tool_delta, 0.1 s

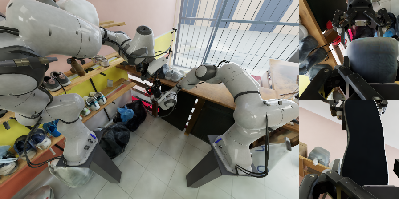R -9 485 745, -44 -89 10, 73 -29 62, 88. L -16 399 707, 3 88 47, -76 33 -57, 65. Camera 716, -1 69 72, 100 2 0

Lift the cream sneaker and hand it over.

R531537433514493497501 L494504501499499500461
